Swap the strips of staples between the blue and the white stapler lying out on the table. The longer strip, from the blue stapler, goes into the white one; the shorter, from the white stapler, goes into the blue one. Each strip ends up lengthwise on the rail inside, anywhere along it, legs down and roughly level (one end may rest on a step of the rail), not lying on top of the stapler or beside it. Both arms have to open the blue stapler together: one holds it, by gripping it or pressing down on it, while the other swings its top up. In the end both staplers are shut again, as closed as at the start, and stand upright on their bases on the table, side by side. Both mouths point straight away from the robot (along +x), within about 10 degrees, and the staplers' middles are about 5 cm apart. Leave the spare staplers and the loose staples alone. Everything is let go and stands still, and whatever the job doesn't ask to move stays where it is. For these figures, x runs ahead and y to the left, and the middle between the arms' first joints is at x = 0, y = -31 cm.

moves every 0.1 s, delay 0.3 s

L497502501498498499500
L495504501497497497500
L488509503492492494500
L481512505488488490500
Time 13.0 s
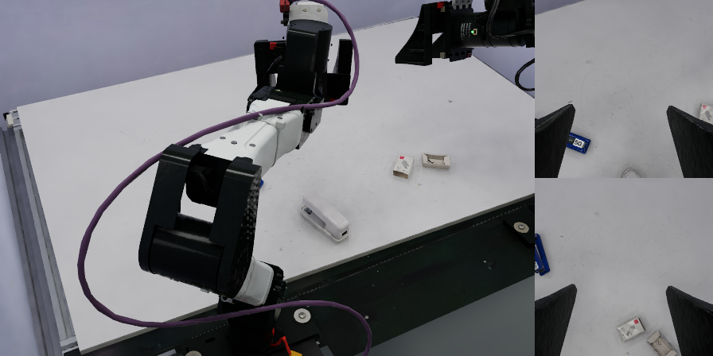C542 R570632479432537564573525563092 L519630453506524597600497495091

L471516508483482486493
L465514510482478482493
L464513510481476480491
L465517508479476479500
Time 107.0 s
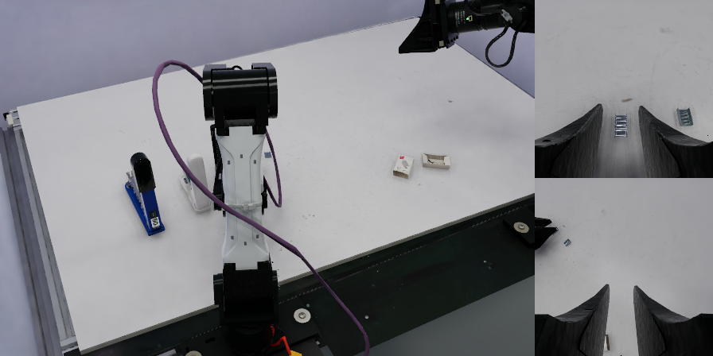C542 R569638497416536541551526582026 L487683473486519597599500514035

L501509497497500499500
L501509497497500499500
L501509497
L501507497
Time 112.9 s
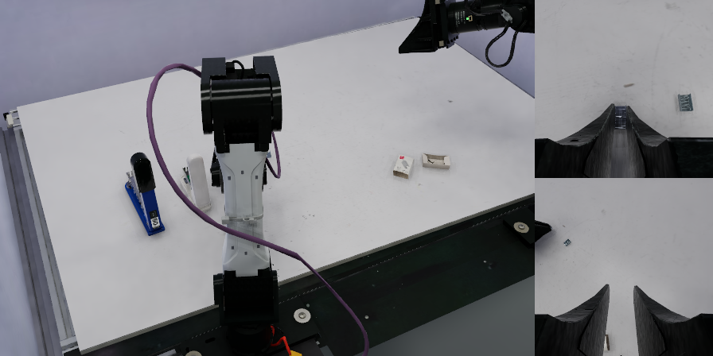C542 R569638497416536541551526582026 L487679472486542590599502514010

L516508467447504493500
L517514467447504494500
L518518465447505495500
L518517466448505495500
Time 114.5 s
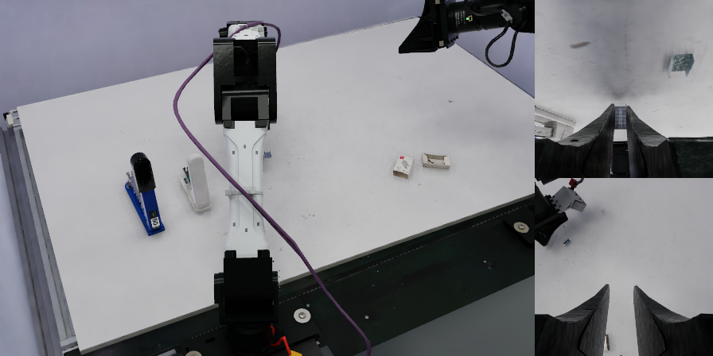C542 R569638497416536541551526582026 L494689461499598478600502505010

L504499499499503499500
L504497501500503499500
L504497501500503499500
L504497501500503499500
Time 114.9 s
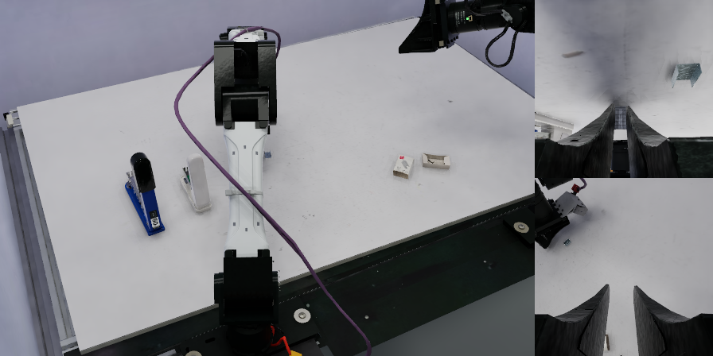C542 R569638497416536541551526582026 L494690460500597476600502505010

L504497501500503499500
L504497501500503499500
L504497501500503499500
L504497501500503499500
L503497501
L502497501
L501497500
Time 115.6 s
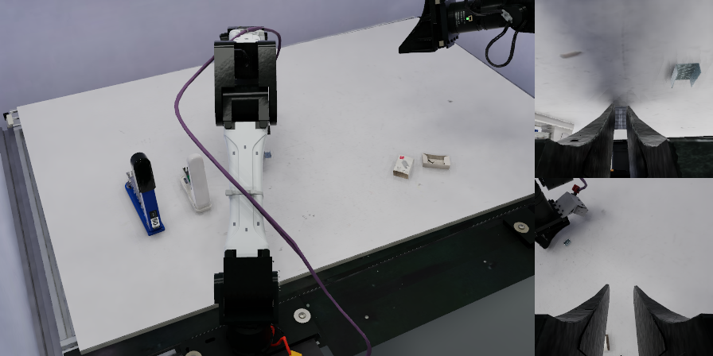C542 R569638497416536541551526582026 L495690460499597475600501504010

L501497500
L500497500
L500497500
L500497500
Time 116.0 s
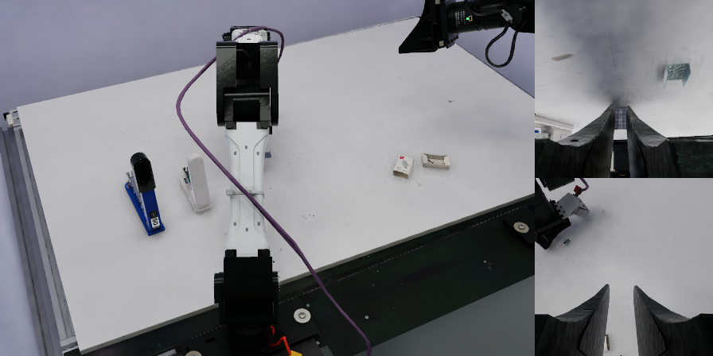C542 R569638497416536541551526582026 L495690461499597475600501502010

L500497500
L500497500
L500497500
L500498500
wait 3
L500499500500500500520
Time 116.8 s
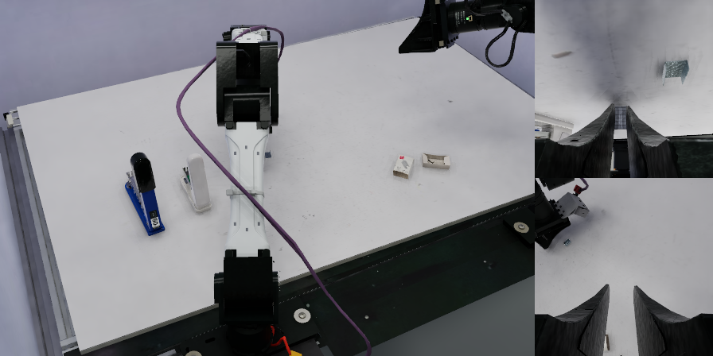C542 R569638497416536541551526582026 L496690461500597475600501502010

L500500500500500500520
L500500500500500500516
hold
hold
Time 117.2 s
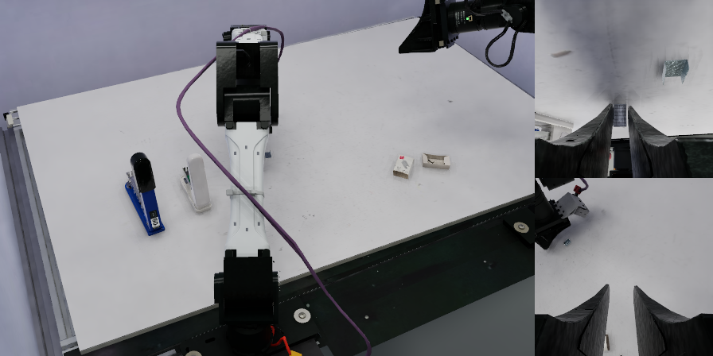C542 R569638497416536541551526582026 L496690461500597475600501502021

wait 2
L500498500
L500496501501500500500
L500491502503500500500
L500486504505500500500
L500479504512500500500
L500472504518500500500
L500466504528500501500
L499460509538500501500
L499462513545500501500
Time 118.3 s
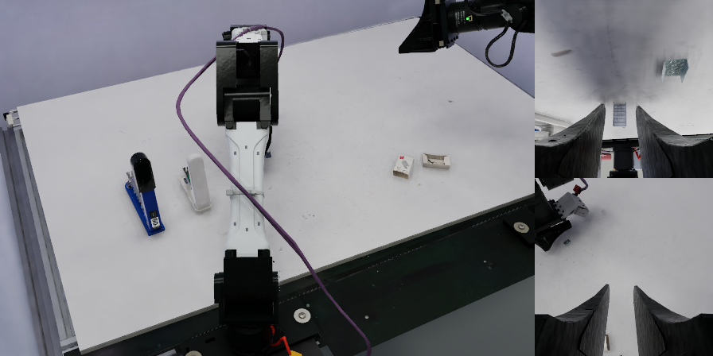C542 R569638497416536541551526582026 L496689460500597476600501502029

L499466517550500501500
L499472522552500501500
L499476525553500501500
L499478530554500501500
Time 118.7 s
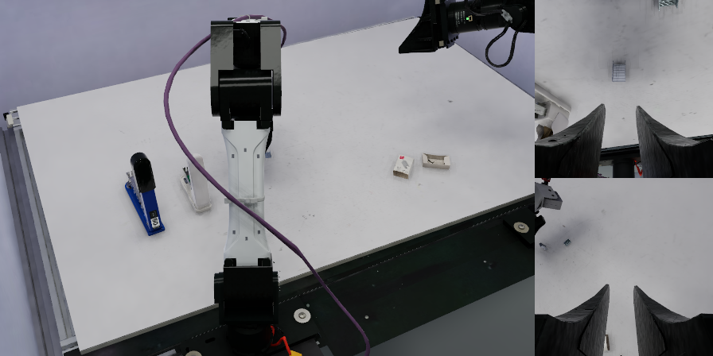C542 R569638497416536541551526582026 L496678454499600506600501502030

L499477533555500501500
L499476535556500501500
L499474536557500501500
L499471536558500501500
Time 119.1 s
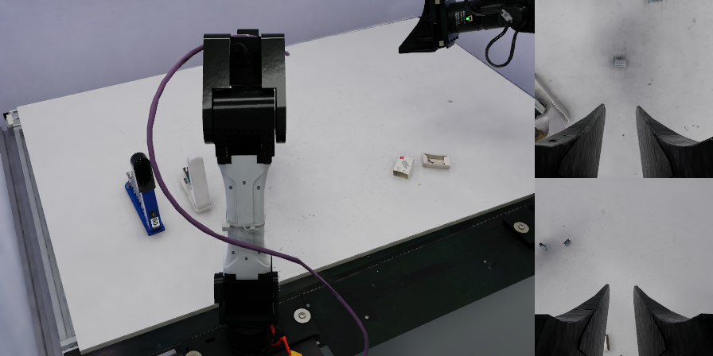C542 R569638497416536541551526582026 L496676452499592540600501502030

L499466535559500501500
L499461534559500501500
L499457532559500501500
L499459527554500500500
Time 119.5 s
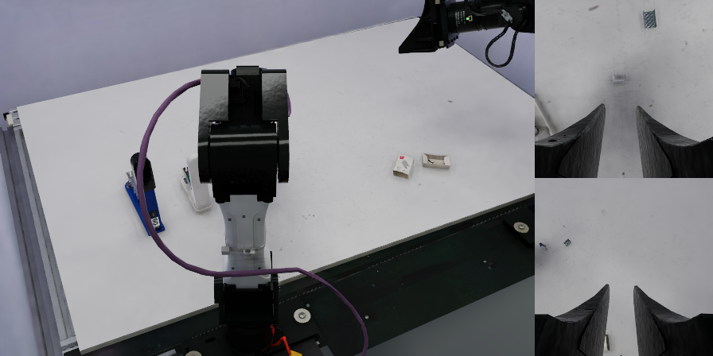C542 R569638497416536541551526582026 L496680453498567574600501502030

L499466521547500500500
L499474514537500500500
L499476510529499500500
L499476509522499500500
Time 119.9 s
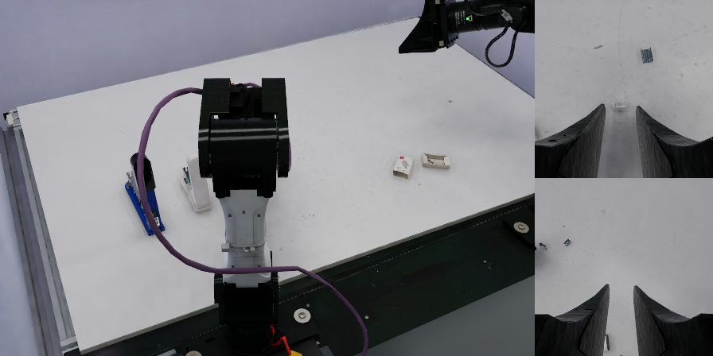C542 R569638497416536541551526582026 L496680458498541591600501502030

L499477508517499500500
L499477506514499500500
L499482503511499500500
L499482501510499499500
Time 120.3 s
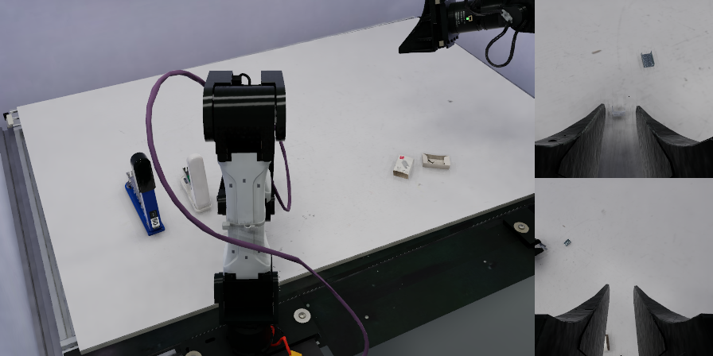C542 R569638497416536541551526582026 L496682460498530595600501502030

L499482501509499499500
L499484500508499499500
L499486499508499499500
L499486499508499499500
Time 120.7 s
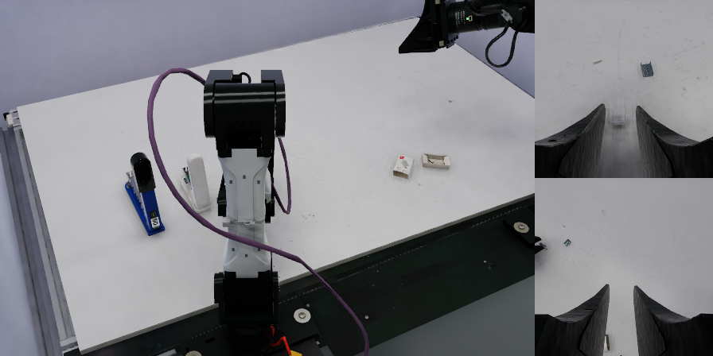C542 R569638497416536541551526582026 L496681461498527596600501502030

L499486499508499499500
L499486499507499499500
L499486499507499499500
L499486500507499499500
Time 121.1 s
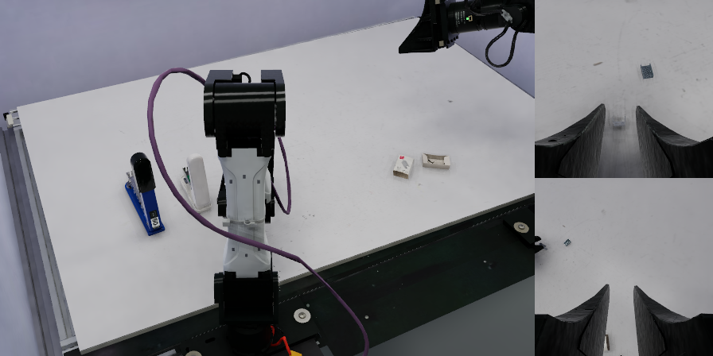C542 R569638497416536541551526582026 L496681461498527596600501502030

L499485501507499499500
L499485501507499499500
L499485501507499499500
L499485501507499499500
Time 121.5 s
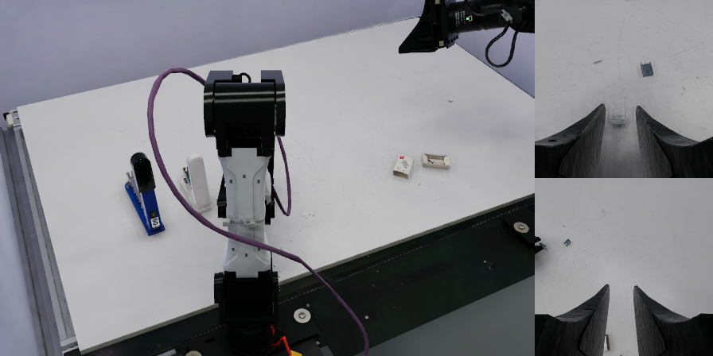C542 R569638497416536541551526582026 L496681460498527596600501502030

L499485501507499499500
L499486501507499500500
L499486502506499500500
L499489503505499500500
L498492502504499500500
L499492502503499500500
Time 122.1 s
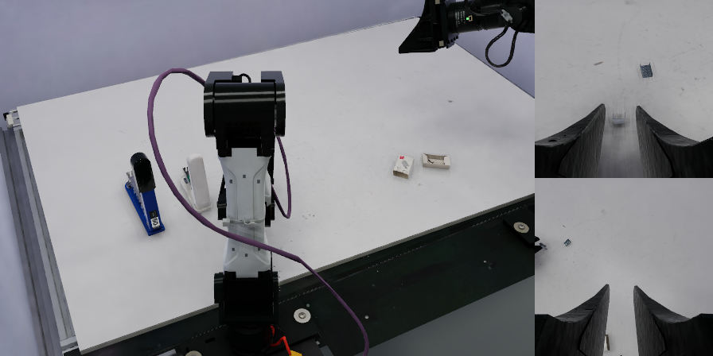C542 R569638497416536541551526582026 L496680460498524597600501502030

L499494501
L499495501
L499495501
L499495501
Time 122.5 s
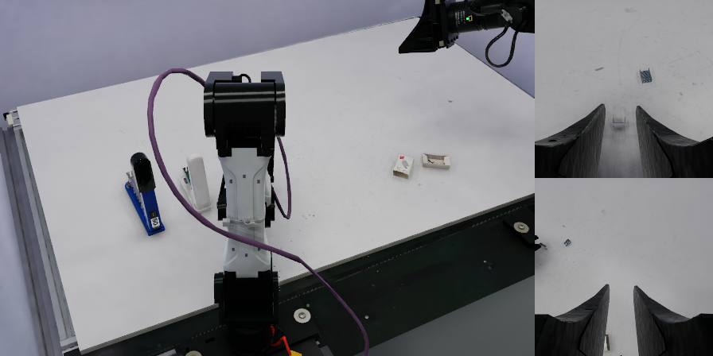C542 R569638497416536541551526582026 L496678460498522597600501502030

L499496501
L499497500
L499500500500499500500
L499503499
L499507498498499500500
L499510497497499499500
L499513497496499499500
L499514496496499499500
L498514496496499500500
L498513496496499500495
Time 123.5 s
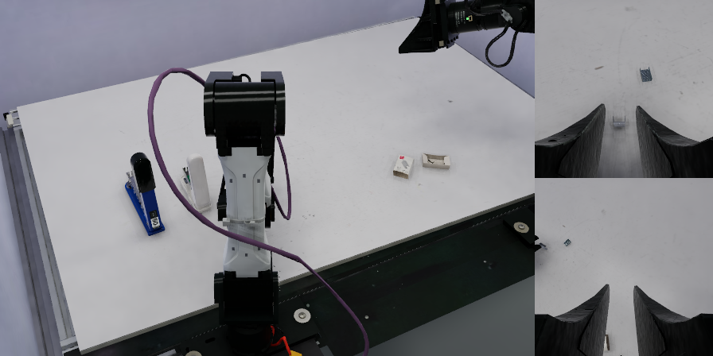C542 R569638497416536541551526582026 L496679460498523597600501502030

L498511497497499500495
L498510497497499500500
L498508498
L498505498
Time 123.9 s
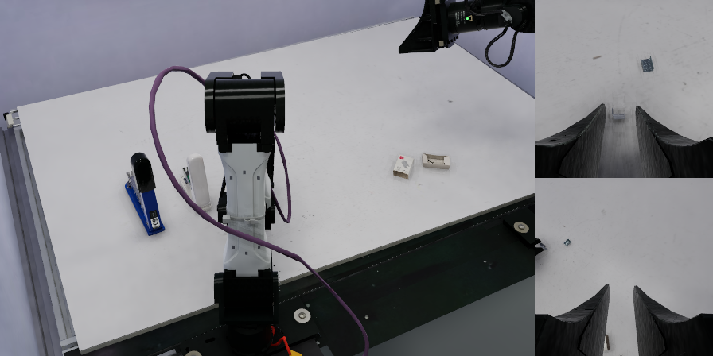C542 R569638497416536541551526582026 L496683459498526596600501502027

L498504499
L498504499
L498504499
L498504499
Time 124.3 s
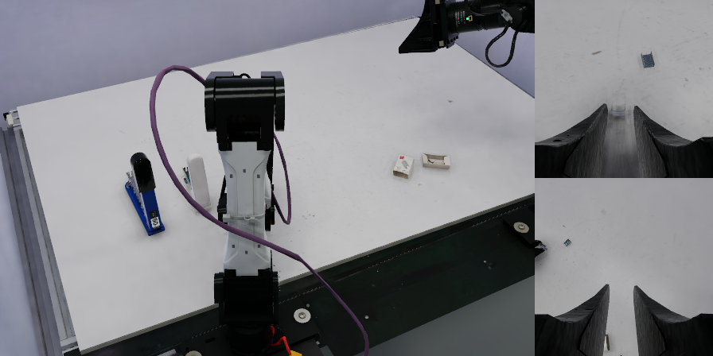C542 R569638497416536541551526582026 L496684459498528596600501502025

L498504499
L498504499
L498502499
hold
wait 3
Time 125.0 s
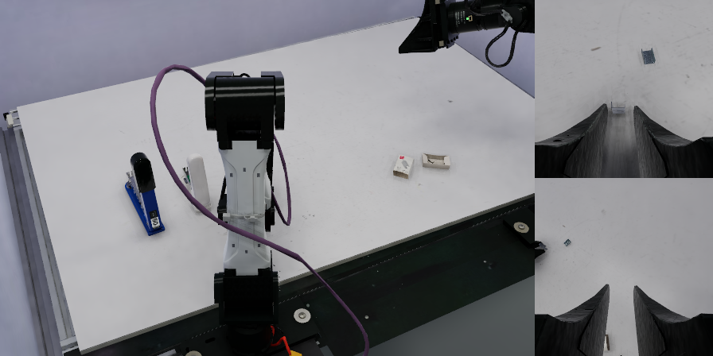C542 R569638497416536541551526582026 L496685458498529596600501502025

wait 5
L499499501500500500495
L499499501500500500495
L500499501500500500495
L500499501500500500495
L501499501500500500495
L501499501500500500495
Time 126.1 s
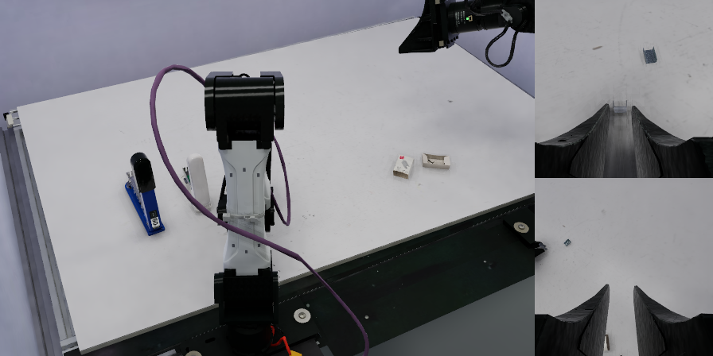C542 R569638497416536541551526582026 L496685458498529596600501502021

L501499501500500500495
L501499501500500499495
L501499501500500499495
L501499501500500499495
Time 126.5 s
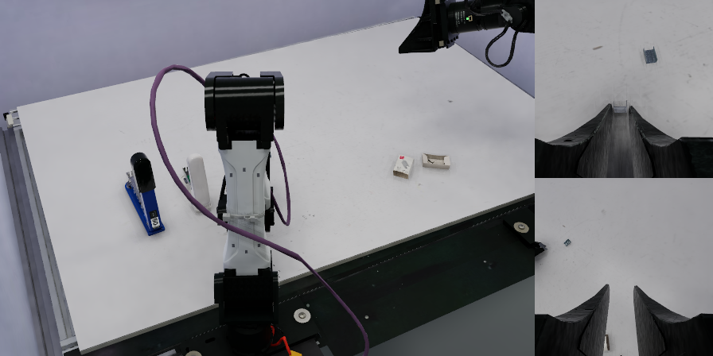C542 R569638497416536541551526582026 L496685458498529596600501502014

L501499501500500500495
L501499501500500500495
L501499501500500500495
L501499501500500500495
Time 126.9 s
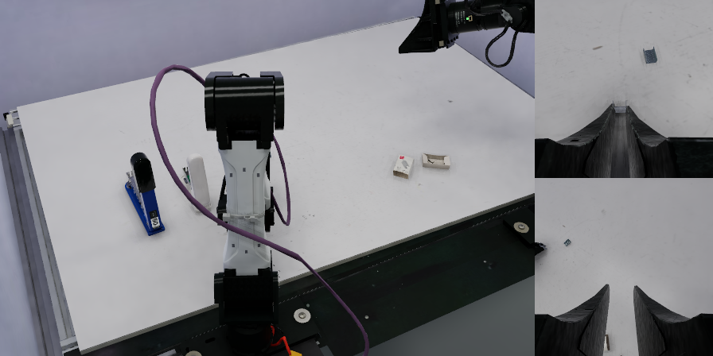C542 R569638497416536541551526582026 L496685458498529596600501502010

L501499501500500500508
hold
hold
hold
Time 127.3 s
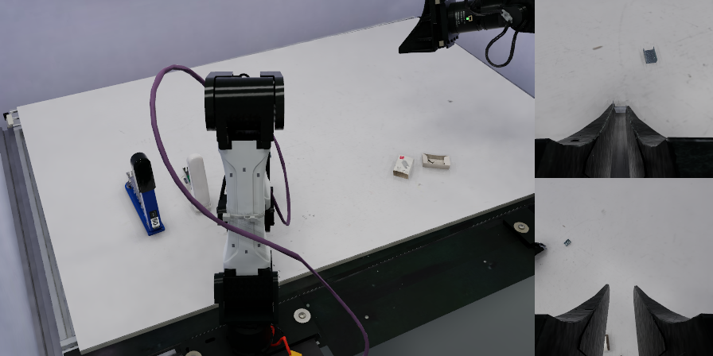C542 R569638497416536541551526582026 L496685458498529596600501502010

hold
hold
hold
hold
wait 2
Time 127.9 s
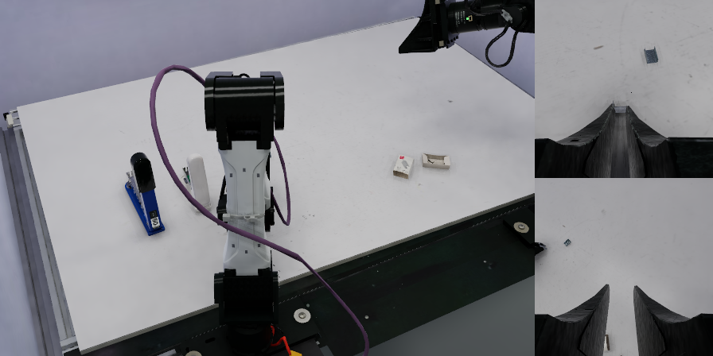C542 R569638497416536541551526582026 L495685458497529596600501503010

L501497501501501500500
L501495502502501500500
L499488503503500500500
L498483505503500500500
L492478506497498499500
L487476508491497498500
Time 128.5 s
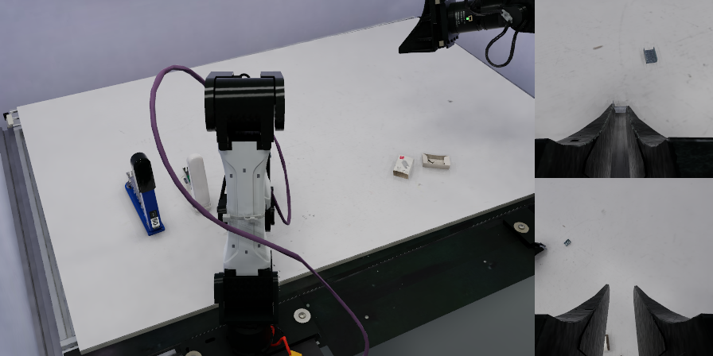C542 R569638497416536541551526582026 L496685458497529596600501503010

L477480508479494497500
L470491503468492496500
L467508496456492495500
L468523487448492493500
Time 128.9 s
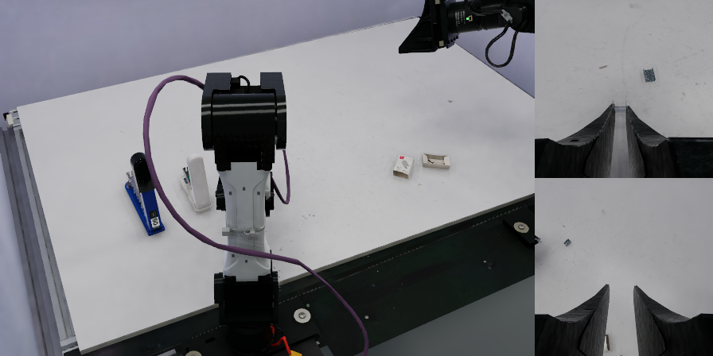C542 R569638497416536541551526582026 L493672463495527596600500506010

L470531478444493491500
L472534472442493490500
L475538465442493488500
L477536459443493487500
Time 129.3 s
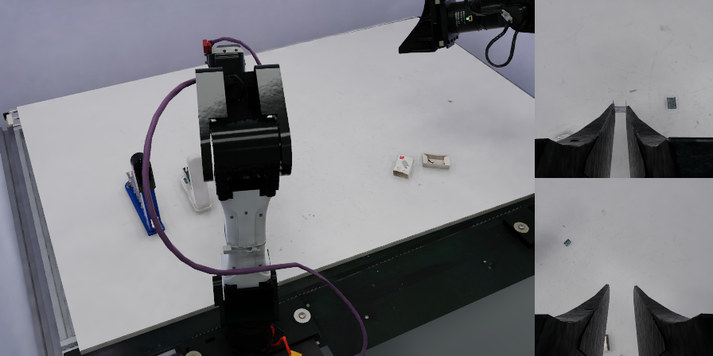C542 R569638497416536541551526582026 L482662470487554583599500516010

L478534454445493486500
L479530451447492485500
L482527451451493485500
L485524452454493486500
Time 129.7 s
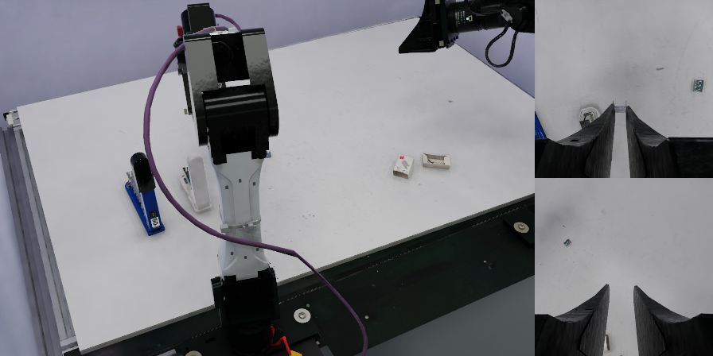C542 R569638497416536541551526582026 L472666468487586550597500525010

L491522456462495487500
L495519460468496489500
L499518465475497491500
L499516472481498493500
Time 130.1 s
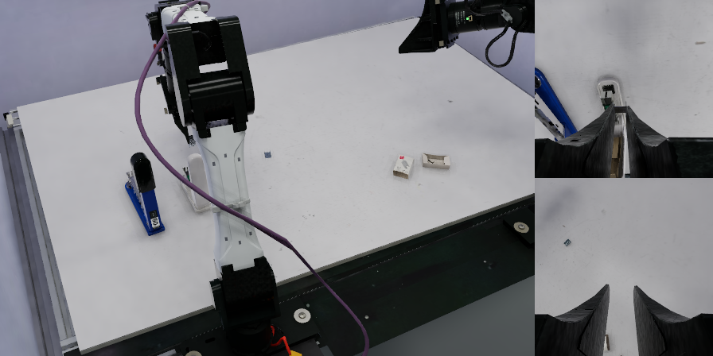C542 R569638497416536541551526582026 L465672462495599514595500532010

L499517478486499495500
L498518482488499495500
L497516485490499496500
L497514487491499496500
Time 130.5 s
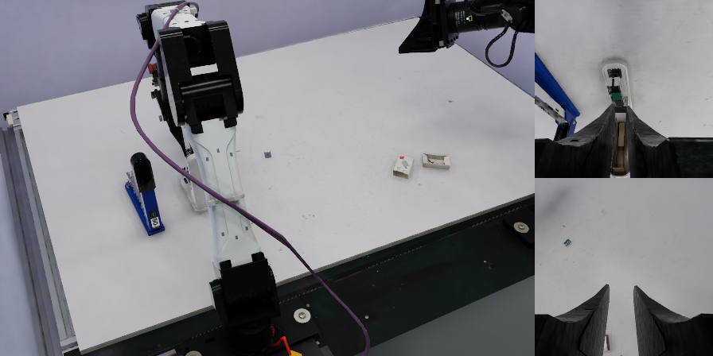C542 R569638497416536541551526582026 L465675457500600499594501534010

L497511488493499497500
L497509489494499497500
L497508490494499497500
L498508489494499497500
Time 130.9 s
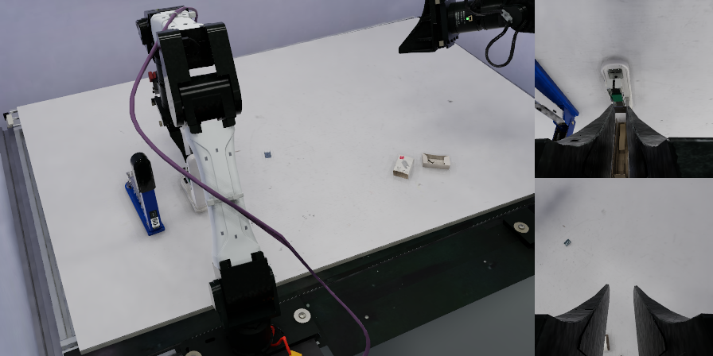C542 R569638497416536541551526582026 L465677456501600496594501534010

L498508489494499497500
L497508489494499497500
L497508489494499497500
L498508489494499497500
L498508489494499497500
L498508489494499497500
L498508489494499497500
L497508489493499497500
L498508490494499498500
L499507492495500498500
L500503495497501499500
L501502496
L501502496
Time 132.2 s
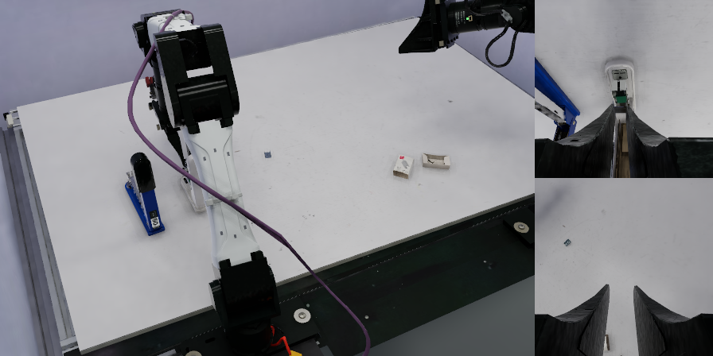C542 R569638497416536541551526582026 L464678455502600493594501535010

L501502496
L501502496
L501502496
L501502496
L501502496
L500502496
L500502497
L500502498
L500502498
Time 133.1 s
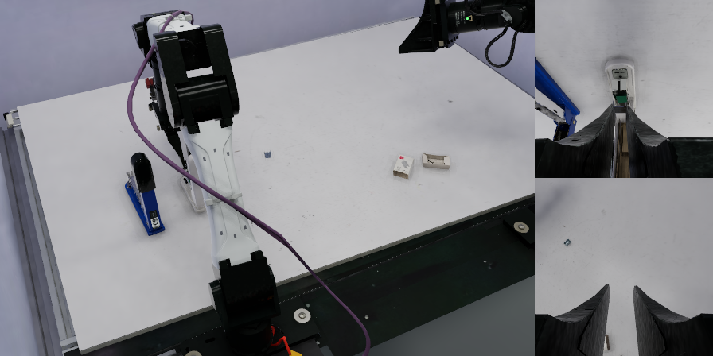C542 R569638497416536541551526582026 L465678454502600492594501535010

L500502499
L500502499
L500503499
L500504499499499499500
L500506499498498499500
L500508499498497499500
L500510499497495499500
L499510499497494500500
L499507500498494500500
